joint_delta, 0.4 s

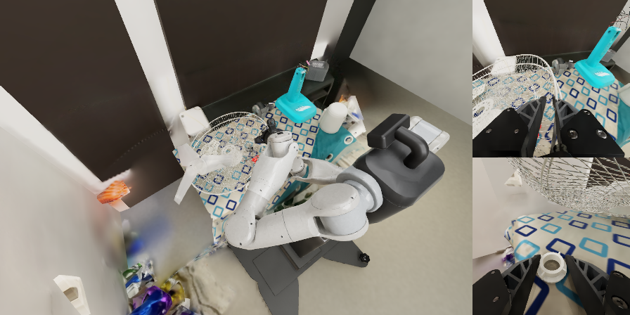R joints -90 -90 49 -91 -12 22 26, 340 211 11, 39 82 -43, 90 -43 1, 41. L joints 45 -38 -37 -131 -105 37 56, 434 44 221, 67 -43 -61, -44 -89 13, 11. Camera 15 542 996, 43 -33 -84, -61 -79 0

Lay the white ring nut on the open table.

R493514505475503510508459 L500500500500500500500489
